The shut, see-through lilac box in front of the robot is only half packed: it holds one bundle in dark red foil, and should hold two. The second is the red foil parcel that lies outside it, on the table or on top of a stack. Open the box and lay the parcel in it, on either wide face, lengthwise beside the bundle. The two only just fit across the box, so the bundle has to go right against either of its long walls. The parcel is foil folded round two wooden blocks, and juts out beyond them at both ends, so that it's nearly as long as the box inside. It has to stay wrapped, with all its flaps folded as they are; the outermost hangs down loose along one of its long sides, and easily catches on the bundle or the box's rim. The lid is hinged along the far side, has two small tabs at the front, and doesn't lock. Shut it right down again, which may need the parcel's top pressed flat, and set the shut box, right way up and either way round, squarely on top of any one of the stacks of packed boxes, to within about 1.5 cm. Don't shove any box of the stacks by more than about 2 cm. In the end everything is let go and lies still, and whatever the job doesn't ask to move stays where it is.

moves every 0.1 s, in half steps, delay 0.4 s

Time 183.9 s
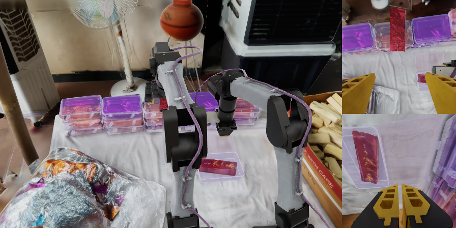C542 R550692435501600502496498600001 L499656445502590544600499497093

R480506424492504501500 L499506569509498503500
R486504435492504501500 L501504559507498503500
R488504441492504499500 L501500555507498503500
R490504437492504499500 L501500555507498503500
R492502438491502497500 L501508544
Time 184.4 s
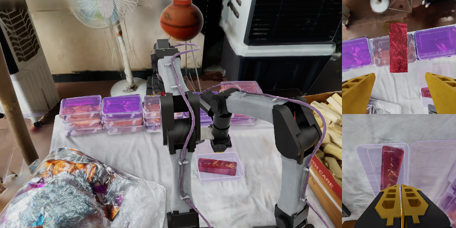C542 R544696419500600502494498600000 L499662462502589545600500495093

R495502446491502497500 L501508534
R498500452491502497500 L501504530
R501500455491502497500 L502502528
R503500453489502498500 L502504526
R503500453489502498500 L502506526
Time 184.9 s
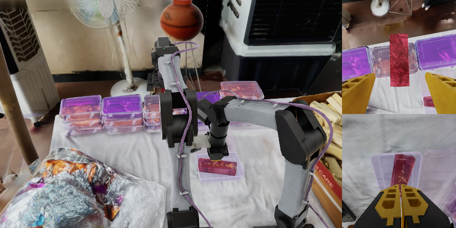C542 R540698412499600503495497600000 L499664470502589546600501494093

R503500455489502496500 L502506524
R503500459489500496500 L503506516
R506498465489500496500 L503504508
R509498466489500496500 L503504504
R511498468489500496500 L503504504
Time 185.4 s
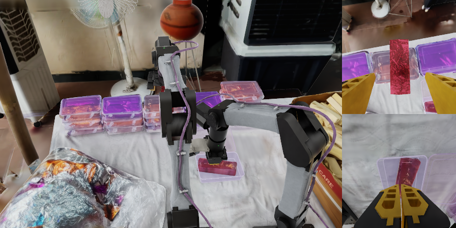C542 R539699409498600504496496600000 L499665475502588548600501494093

R511498468489500496500 L503504504
R511496468489500496500 L503504504
R509496470491500495500 L502504502
R510496474491500495500 L502504498
R513500480491500495500 L499504496
R512502486493500495500 L499502496
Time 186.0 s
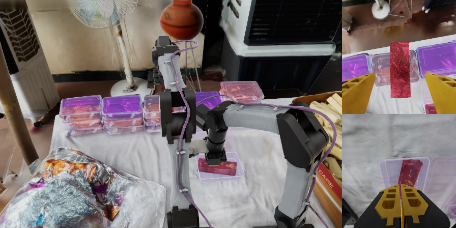C542 R538699408498600504496496600000 L499665477501587549600501495093

R509502492
R504500497
hold
hold
hold
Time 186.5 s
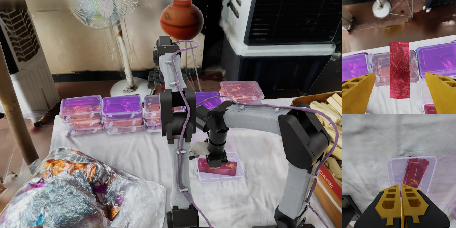C542 R539698404500600500495500600000 L499665477501588547600502496093

hold
R499500504
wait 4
R492528499502494502508
R483558497502490500500
R484568499502490502500
R483566505502492502500
R486560512502494502500 L500520500490500500495
R486556512502494502500 L500542498480500499495
R489544510502494502500 L498540498482500499495
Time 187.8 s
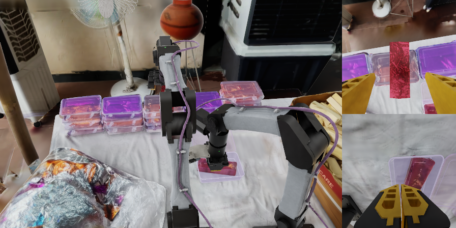C542 R539701402501600499494501600000 L499665476501588547600502496093

R492534513502494502500 L499550492478500500495
R492524515502494502500 L500542486476500500495
R493522517 L499534492480500501495
R494522515 L498528488482500501500
R492520513500496500521 L500528486484500501500
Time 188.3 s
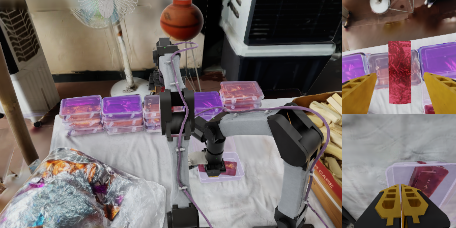C542 R538709403500600499493501600000 L499671477501592540600500496086

R492516513502496502521 L500524490488500500500
R492514515502496502512 L501522494490500500500
R494514513 L501522496490500500500
R494514511 L502524498490500502500
R494514511 L502524498490500500500
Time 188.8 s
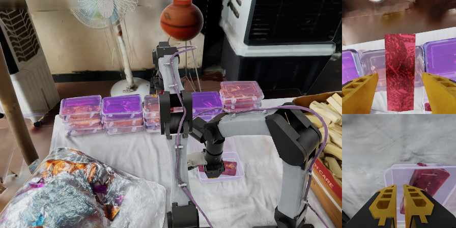C542 R538710403500600499492501600014 L499676477501594533600500496081

R496514511 L501520496492500501500
R497514509500498500522 L501514494494500501500
R497514509500500500522 L501508492494500501500
R499516504500500500513 L500510490494500501500
R498522498 L500508490494500501500
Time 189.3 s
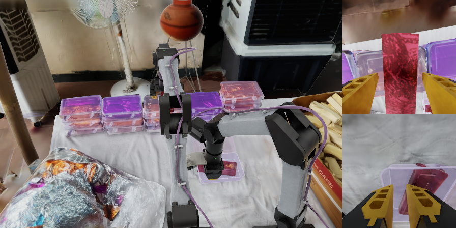C542 R538710403500600499491501600020 L499679479501595531600500496081

R500522498 L501508492
R500522498 L501508492
R500522498 L501508494
R498522498 L501506496
R500522498 L500506498
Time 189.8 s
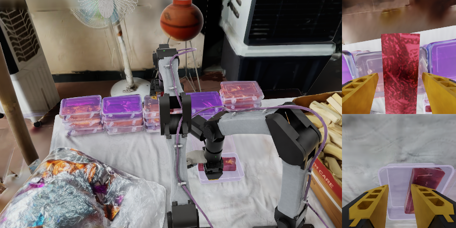C542 R537709405500600500491500600040 L499680479501595530600500496081

R500522498 L500506498
R500522498 L500506498
R500522498 L500506500
R500522498
R500522498
R498522498
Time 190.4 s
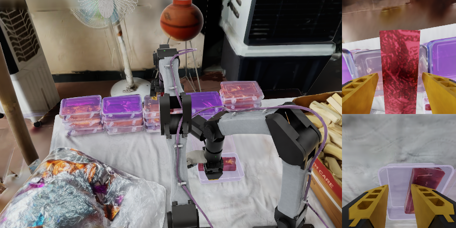C542 R537709405500600500491500600040 L499680478501596528600500496081

R498522498
R500522498
R500522498
R500522498
R498522498 L500496502
R500522498 L500496502
R504518497498498498495 L500496502
R510512498498498498495 L500496502
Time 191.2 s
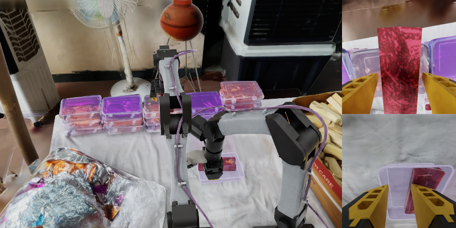C542 R537709405500600500491500600040 L499681477501596527600500496081

R514508498498500498495 L500496500
R520502497498500498495 L500496500
R540504496498500498495 L500496500
R554506495500500498495
R562506496502502498495
R559504499504500497495
R550502498503500495495
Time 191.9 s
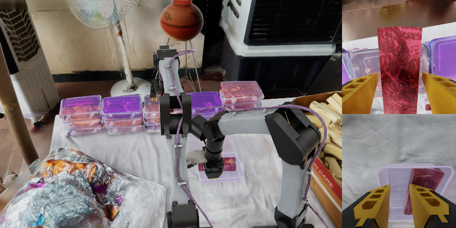C542 R538709405499600499490501599032 L499681477501596527600500496081

R540500496503498495495
R536500496503498495495
R536500496503500495495
R536502496503500495495
R534502497503500495495
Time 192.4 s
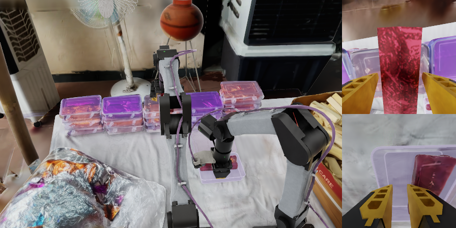C542 R545711405497600498491502600022 L499681477501596527600500496081

R528500499505500495495
R523498502505500495495
R519496503505500495509
R517494503505500495511
R514494502503500495507
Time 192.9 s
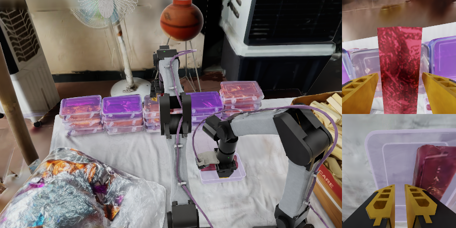C542 R548712405497600497490502600013 L499681477501596527600500496081

R514498500
R514498500
R514498500
R514498500503502495525
R514498500503502495525
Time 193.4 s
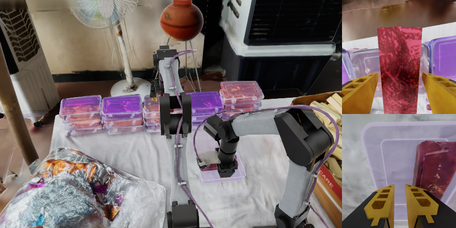C542 R549712406498600498490501599017 L499681477501596527600500496081

R517506495501502494516
R500500500500500500500
hold
hold
hold
L500498498
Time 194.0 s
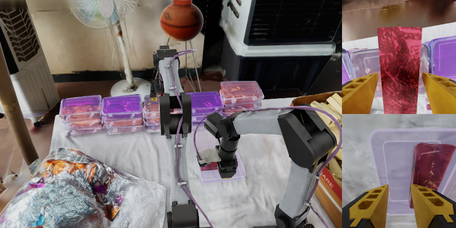C542 R549709406497600500489500599039 L499681478501596527600500496081

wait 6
L500496498
L498492500
L498490502
L498490502
L498490502
L498494502
L499498504
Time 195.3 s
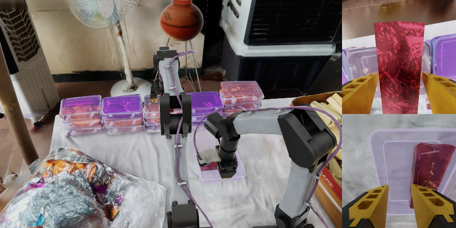C542 R549709406497600500489500599039 L499682477501597526600500496081

L499502504
L499502504
R511472502500502500489 L499500504500500500471
R521444503500506498489 L499498504500500500471
R529422501500508498493 L498496502500500500486
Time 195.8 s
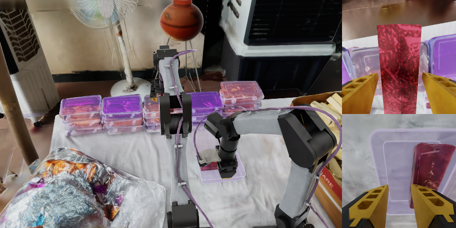C542 R549709406497600500489500599039 L499681477501596527600500496081

R539404504501516506500 L499512496
R549396502502524512500 L500524490489500498500
R551402500500526514500 L500526490489500498500
R546404497499526518500 L503526491489502498507
R541406493497526521500 L503528491489502498500
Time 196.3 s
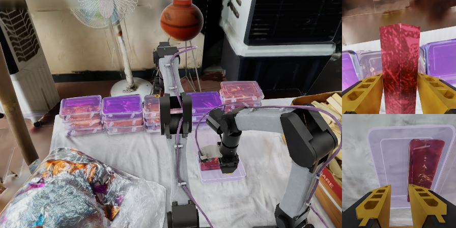C542 R551703409497600500493500600029 L499677478501595531600501496056

R539412492497526521500 L503526493490500500500
R538406494498526523500 L501530494490500500500
R538404494498528525500 L501528496492500499500
R535408492500526522500 L499520494494500499500
R537408488500530526500 L503484483504502499500
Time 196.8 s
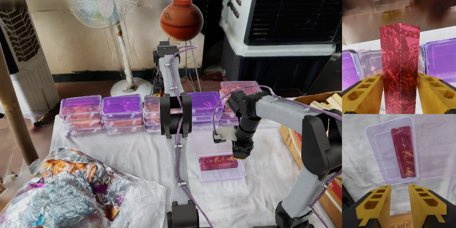C542 R561690413488599503512498599029 L499676478501595531600501496056

R538406484499534529500 L506454473510506500500
R535414480499538531514 L517438453516520501500
R529422477501538532514 L529436441517534503500
R514440471500528526508 L530438459523534502500
R510444472501530528500 L537438466526540500500
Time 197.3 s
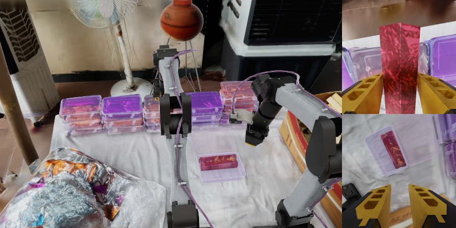C542 R570676417477597508532500595029 L499680476501596526600500496056

R510446474502534528500 L545444464526546498500
R508450476502532526500 L546452468524542498500
R508450476502532526518 L551448463524544498500
R508454474503534530518 L552450459524548498500
R506460477502530526509 L547454464522542496500
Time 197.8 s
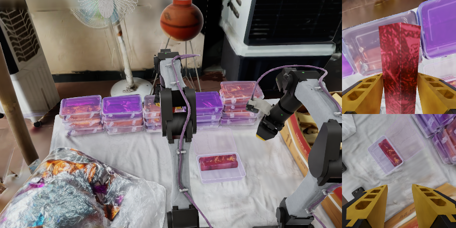C542 R579668417464592515553507585043 L502678460504597522598501479055

R508460472502534528500 L550458459522544496500
R505464471501534530500 L553464453522548496500
R503472471498530527500 L548468460519542495500
R503474471497532529519 L552472459519544495500
R503472469497534531519 L556480459519548495500
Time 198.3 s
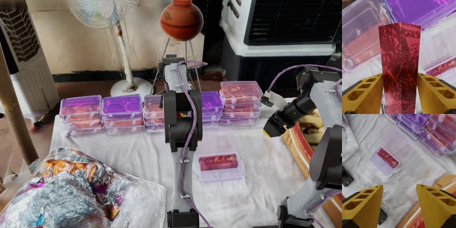C542 R584662416457587526567511573060 L509676449510597522590501456055

R501474471499530529509 L550486461517540495500
R499472472501532528500 L557490462517544495500
R499470472501532530500 L559496464519546495500
R498474474501528528500 L554496469517540493500
R491478479500518522500 L557498464517542493500
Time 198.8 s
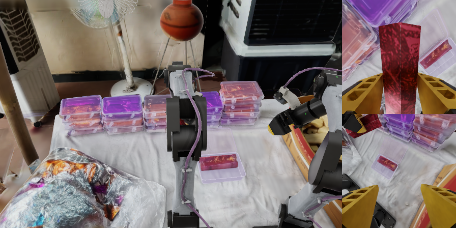C542 R589659415453581535578520559079 L515677438515597519578500438055

R481484481499508516500 L559500462519546493500
R479488481498504512500 L553498467517540493500
R481488481498504511500 L557500462517542491500
R481490481500504510500 L559502462517544491500
R485490484499504508500 L553502465517538491500
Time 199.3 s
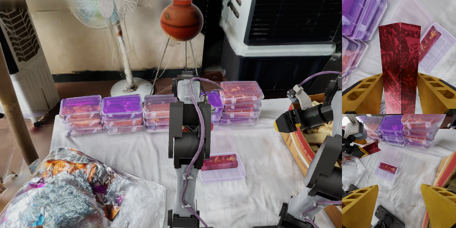C542 R592656413451576543584528546079 L524683427519597514559500419055

R490494489 L557504462515540492500
R495496497 L555506465516540489500
L554508461515538490500
L549506464513534490500
L543500475515528490500
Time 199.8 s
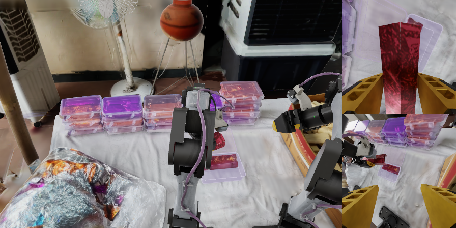C542 R590654411449574544584532545079 L532688417521597509539500408055

L535498480515522490500
L532496485514518488500
L528492487512516488500
L529490489512514488500
L529490489510514488500
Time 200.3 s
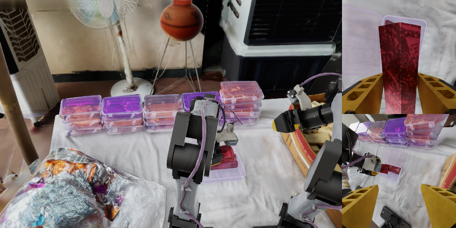C542 R590654411448573544584533544079 L538693410522597505522500402055

L526492488510512488500
L526492488510512488500
L525490490510510488500
L521486495510508488500
L520484499510506488500
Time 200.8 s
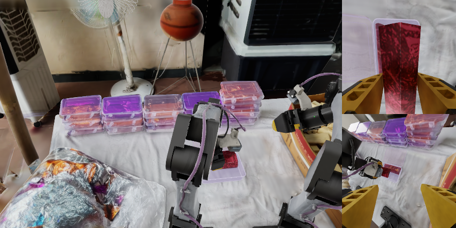C542 R590654411448573544584533544079 L541695407523597504515500401055

L518484499510506488500
L518484499510506488500
L516484499510506488500
L514486500509506491500
L511492502505504493500
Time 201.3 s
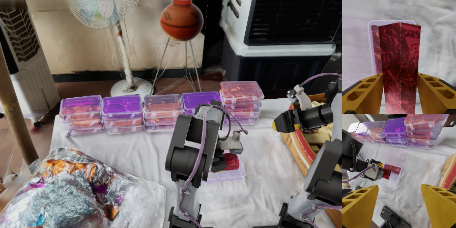C542 R590654411448573544584533544079 L542696405523597504513501401055

L506498501
hold
hold
hold
hold
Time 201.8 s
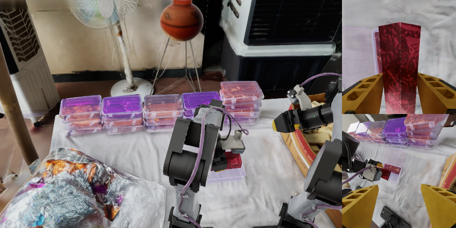C542 R590654411448573544584533544079 L544694405527596507510505401055

L508516501504498510500
L516528501507496517500
L519536503510494523500
L510534513510488525500
L495528519509484521500
L487528520507484517500
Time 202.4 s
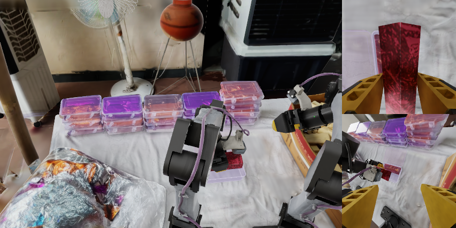C542 R590654411448573544584533544079 L545694405528596507508505400055

L484528517504486514500
L486530514502488512500
L488530512502490510500
L489530510502492510500
L489530510502492510500
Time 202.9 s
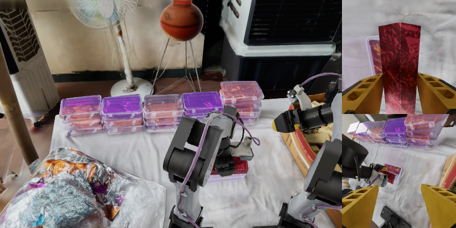C542 R590654411448573544584533544079 L549698404521597512506510401055

L489524510501492508500
L489520510501490508500
L487514510501492508500
L487514510501490508500
L487514510500492510500
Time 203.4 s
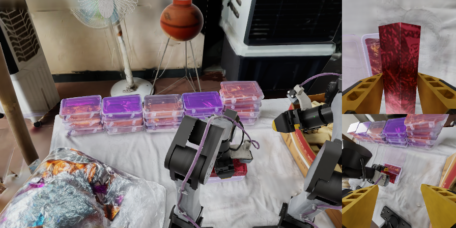C542 R590654411448573544584533544079 L549702404520597512507511401055

L487514510500492510500
L489512510499492508500
L491506508501494506500
L497498507
L499496504
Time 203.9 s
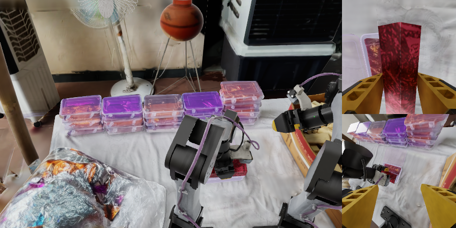C542 R590654411448573544584533544079 L549703404519597512508511401055

hold
hold
hold
hold
hold
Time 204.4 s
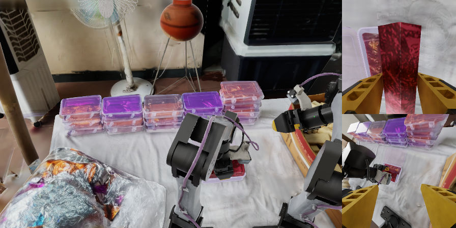C542 R590654411448573544584533544079 L548704405516598513511511401055

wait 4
L514498502
L525498502
L524500500
L516508497498500486500
L508514497498502474500
L508514489496502474500
L509512478495504481500
L515502477498506486500
L513500480492506487500
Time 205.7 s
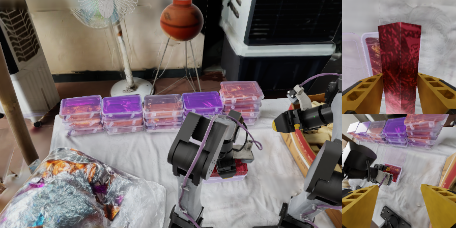C542 R590654411448574544584533544079 L551704406518597514511512401055

L509502478486506488500
L507504479480504489500
L507506479474504490500
L505508479472504492500
L504510475470506493500
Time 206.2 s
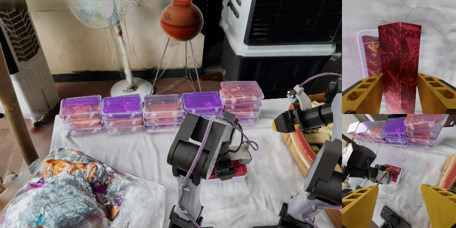C542 R590654411448574544584533544079 L550706405522597511512509401055

L504510475477506494500
L504510473481506493500
L504512473485506494500
L504512473485506494500
L504512473485504494500
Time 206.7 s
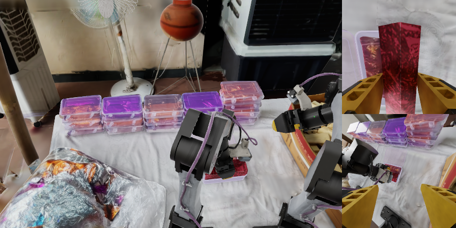C542 R590654411448574544584533544079 L551705406524597503513500401055

L504512473485504494500
L504512473487504494500
L504512475487504496500
L502512475488504498500
L500510476490502500500
L500510478490502500500
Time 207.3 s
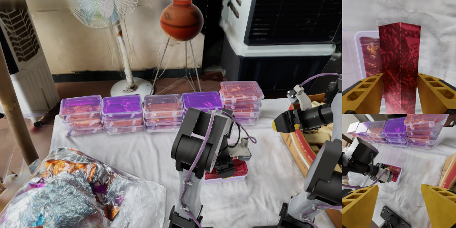C542 R590654411448574544584533544079 L551705406525597501512498401055

L500510476490502500500
L500510476490502500500
L500512476490502500500
L500512476490502500500
L500510476490502500500
L500510476490502500500
L500510476490502500500
L500506478494502501500
L501500480496502501500
L500500478500502502500
L500500476504502501500
L500500476
L500502476
L499504484
L499504494502498502500
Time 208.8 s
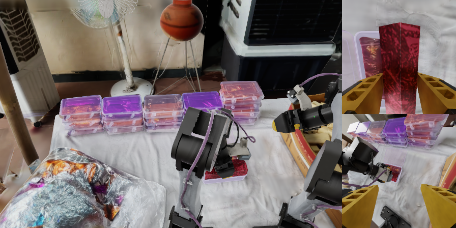C542 R590654411448574544584533544079 L551705405527596501512497401055

L499502494
L499502494
L499502494
L499502494
L499502494
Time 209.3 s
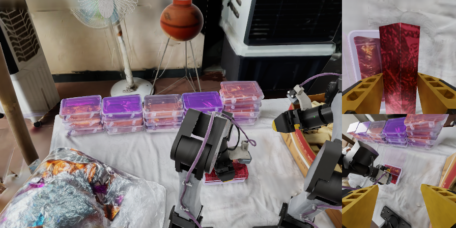C542 R590654411448574544584533544079 L551706403526596499510496401055

L499502494
L499502494
L499502494
L497502496
L496502499
L496502501
L496502501
L496502501
L496502501500500502515
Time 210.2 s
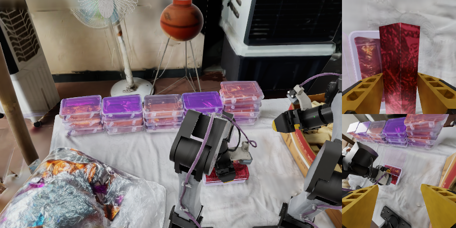C542 R590654411448574544584533544079 L551706402527596500510497401055

L496502501500500502515
L494502499500500502509
L497496507
L498492512
L498492512
L498494512
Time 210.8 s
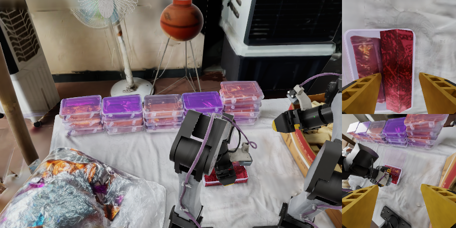C542 R590654411448574544584533544079 L551707401527596499510496401069

L500492512
L502484510
L502472510
L502442512502500502512
L500412512503500504512
L496416525502500514518
L490438528500500522512
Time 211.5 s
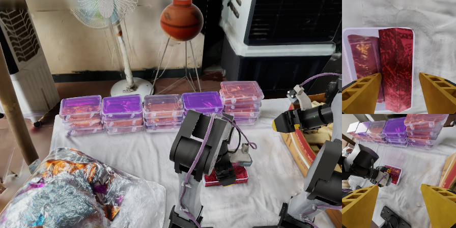C542 R590654411448574544584533544079 L551707401526597499510496401069

L484468525497500529506
L483496509490500526500
L484506503490500526500
L487502506492500524500
L492498513495500521500
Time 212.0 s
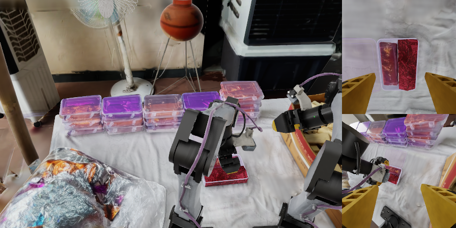C542 R590654411448574544584533544079 L552693408522597504511502401092

L492498513497498517500
L489500510495498517500
L491500509495498517500
L494500511495500517500
L495502505496500513500
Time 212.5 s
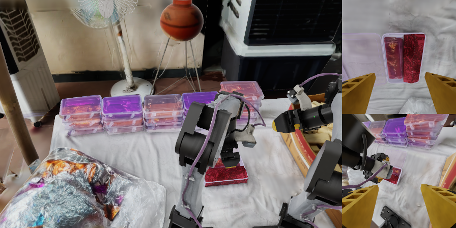C542 R590654411448574544584533544079 L551692412509600502510501401092

L496502499496500511500
L495504495495500507500
L499504496495500507500
L500504498497500505500
L500504498
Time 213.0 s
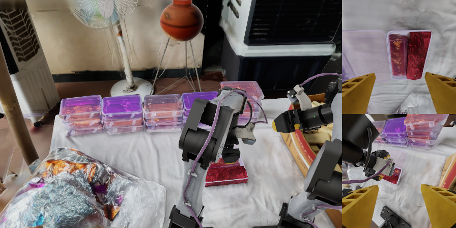C542 R590654411448574544584533544079 L550691415503600501511501401092

L500504498
hold
hold
hold
hold
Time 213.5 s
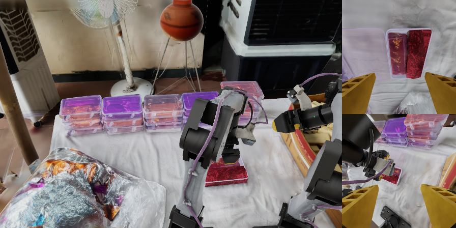C542 R590654411448574544584533544079 L549691414500600500511500401092

hold
L497502529498500500500
L493504558496500499500
L489508583494500499500
L482508562494502499500
L479508556492504499500
L481506556492506499500
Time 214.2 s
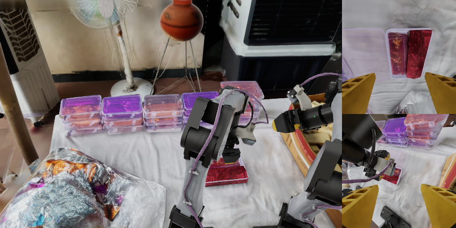C542 R590654411448574544584533544079 L551691418500600499511499401092

L482506574491506497500
L480510554491504497500
L480530540483504497500
L485546533475506496500
L490546528477506496500
